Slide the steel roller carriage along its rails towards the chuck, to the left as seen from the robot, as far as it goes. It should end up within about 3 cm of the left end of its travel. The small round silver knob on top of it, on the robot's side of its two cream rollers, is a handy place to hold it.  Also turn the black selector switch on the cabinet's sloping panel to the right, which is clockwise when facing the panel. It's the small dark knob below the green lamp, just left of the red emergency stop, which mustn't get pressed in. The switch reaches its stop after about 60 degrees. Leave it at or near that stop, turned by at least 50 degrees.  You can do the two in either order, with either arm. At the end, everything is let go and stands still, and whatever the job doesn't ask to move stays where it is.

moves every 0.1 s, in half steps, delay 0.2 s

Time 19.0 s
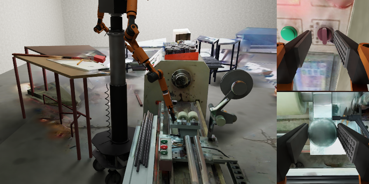C520 R563685627532595496489499401045e487548647 L526662906571570493429571502046e406557911 E500550

L487492501499502502507
L487492501
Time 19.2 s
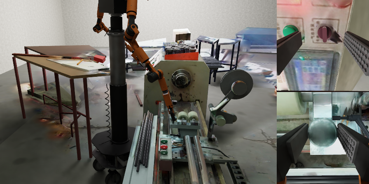C520 R563685627532595496489499401045e487548647 L524661906570571493429570502067e405556912 E500550

L492494502
L493494500
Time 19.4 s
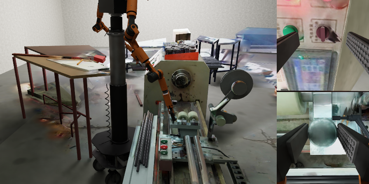C520 R563685627532595496489499401045e487548647 L523660906570571493429570502071e404555914 E500550

L493494500
L492494502
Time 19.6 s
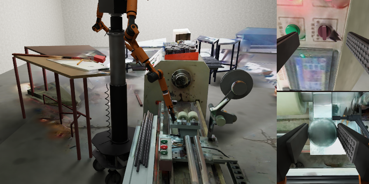C520 R563685627532595496489499401045e487548647 L523659906570571493429570502071e403554915 E500550

L492494502
L493496500
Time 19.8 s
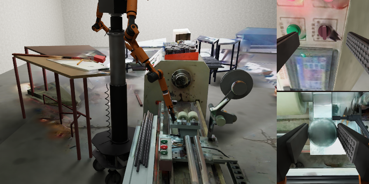C520 R563685627532595496489499401045e487548647 L522658906570571493429570502071e402553915 E500550

L493498500
L493496500
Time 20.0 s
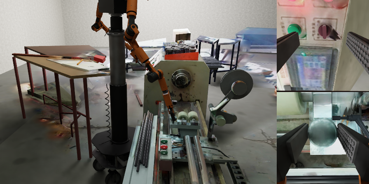C520 R563685627532595496489499401045e487548647 L521658906570571493429570502071e401553916 E500550

L493494500
L493496500
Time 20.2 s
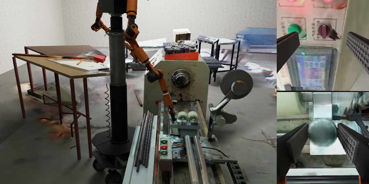C520 R563685627532595496489499401045e487548647 L521657906570571493429570502071e400552916 E500550

L491496499
L492494502
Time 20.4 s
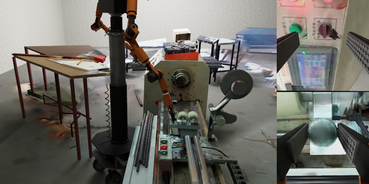C520 R563685627532595496489499401045e487548647 L520656906570571493429570502071e400552917 E500550

L493496500
hold
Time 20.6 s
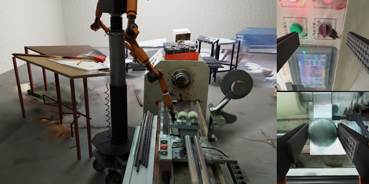C520 R563685627532595496489499401045e487548647 L519656906570571493429570502071e399551917 E500550

hold
hold
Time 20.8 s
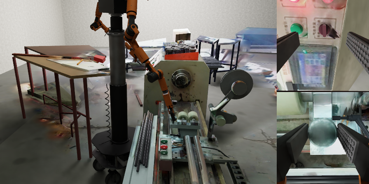C520 R563685627532595496489499401045e487548647 L519655906570571493429570502071e398551918 E500550

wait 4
R501500503500502500495
R500500507497502501495
R501500510497500501495
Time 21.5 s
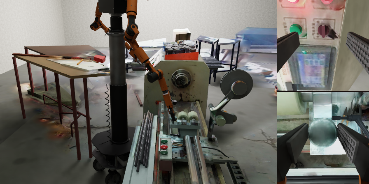C520 R563685627532595496488499401045e487548647 L519655906570571492429570502071e398551918 E500550

R501500513500498500509
R502500515
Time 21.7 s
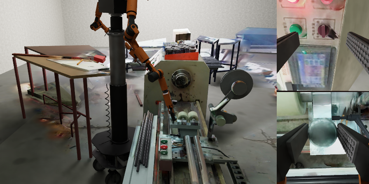C520 R563684627532594494487498401045e487548647 L519655906570571492429570502071e398551918 E500550

R503500518
R503500521
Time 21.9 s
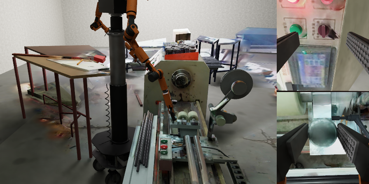C520 R563684628532594494487498401045e486548647 L519655906570571492429570502071e398551918 E500550

R502500523
R502502527
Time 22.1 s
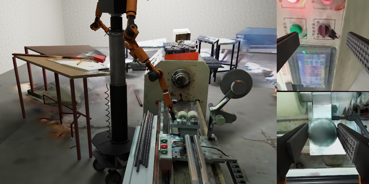C520 R563684630532594494487498401045e486548647 L519656906570571492429570502071e398551918 E500550

R504502531
R503500535
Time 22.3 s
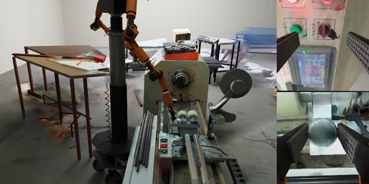C520 R564684632532594494487498401045e485549648 L519656906570571492429570502071e399551918 E500550

R505500541
R505500548
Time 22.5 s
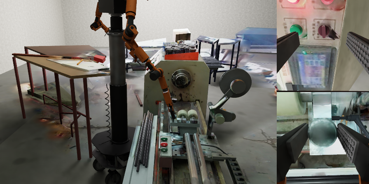C520 R564684635533594494488498401045e485549649 L519656906570571492429570502071e399551918 E500550

R505500551
R505502555
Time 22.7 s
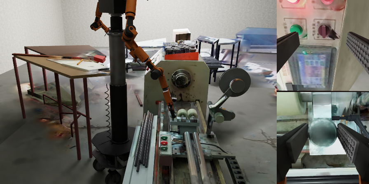C520 R564684639533594494488498401045e484550650 L519656906570571492429570502071e399551918 E500550

R506502561
R507500566
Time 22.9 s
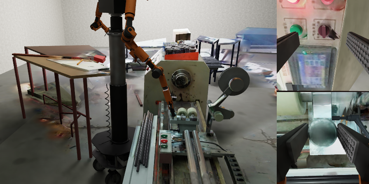C520 R565684645533594494488498401045e482552653 L519656906570571492429570502071e399551918 E500550

R509500572
R505502548
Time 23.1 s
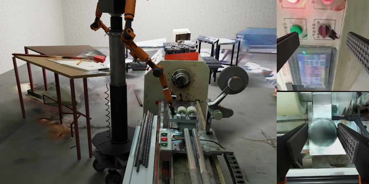C520 R566685651533594494488498401045e481553657 L519656906570571492429570502071e399551918 E500550

R506502546
R508500562
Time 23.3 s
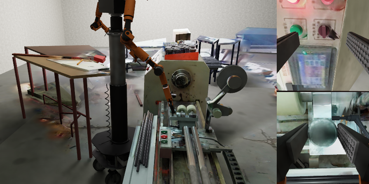C520 R566685658533594494488498401045e480555661 L519656906570571492429570502071e399551918 E500550

R507500556
R506500561
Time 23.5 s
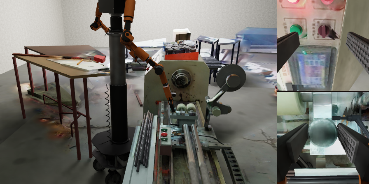C520 R567685665533594495488499401045e480557664 L519656906570571492429570502071e399551918 E500550

R507500566
R507500566
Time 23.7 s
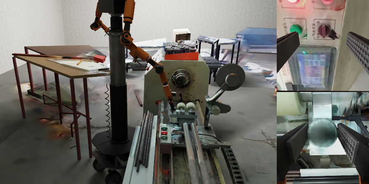C520 R568685669532594494488498401045e479559669 L519656906570571492429570502071e399551918 E500550

R509500572
R509500575
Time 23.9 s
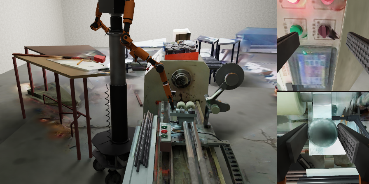C520 R568685675533594493488497401045e479560674 L519656906570571492429570502071e399551918 E500550

R510500570
R508500569
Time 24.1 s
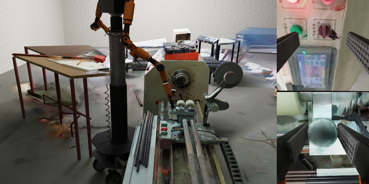C520 R569685683533594494488498401045e479562679 L519656906570571492429570502071e399551918 E500550

R509500572
R508500569
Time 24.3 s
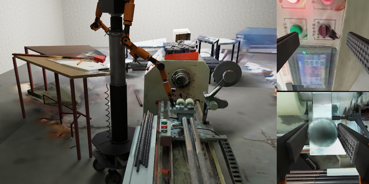C520 R570685691533594494488498401045e479563684 L519656906570571492429570502071e399551918 E500550

R509500567
R509500572
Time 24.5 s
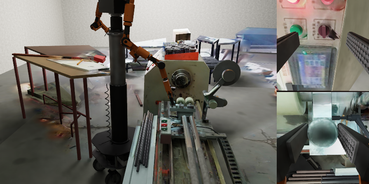C520 R571685698532594494488498401045e479565690 L519656906570571492429570502071e399551918 E500550

R510498570
R510498570
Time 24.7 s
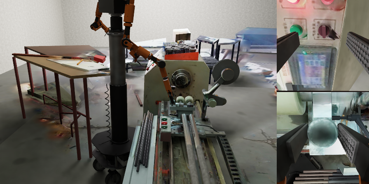C520 R572685705532594494488498401045e480565695 L519656906570571492429570502071e399551918 E500550

R509498572
R509498567
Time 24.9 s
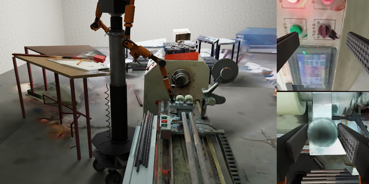C520 R572685712532594494488498401045e481566701 L519656906570571492429570502071e399551918 E500550

R511500569
R510498573
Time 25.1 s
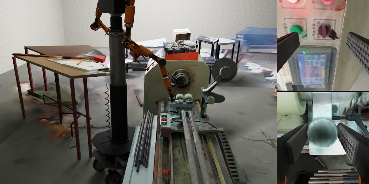C520 R573685719532594494488498401045e482566706 L519656906570571492429570502071e399551918 E500550

R509498567
R511498569
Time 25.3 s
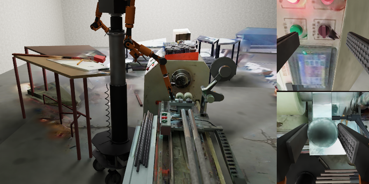C520 R574685726532594494488498401045e483566711 L519656906570571492429570502071e399551918 E500550

R510498573e523502531
R510498570e524502522
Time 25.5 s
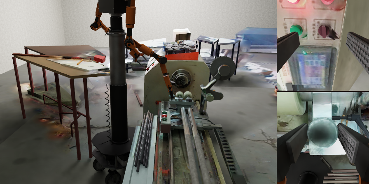C520 R575685733532594494488498401045e485566716 L519656906570571492429570502071e399551918 E500550

R511498569
R510498570
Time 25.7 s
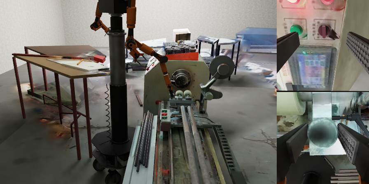C520 R576685741532594494488498401045e487566719 L519656906570571492429570502071e399551918 E500550

R510498559
R510498559
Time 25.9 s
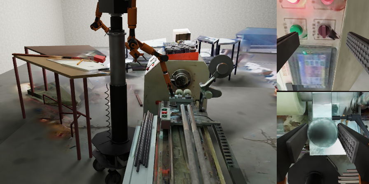C520 R576685748532594494488498401045e490566723 L519656906570571492429570502071e399551918 E500550

R509498567e533500523
R508498543e526504504
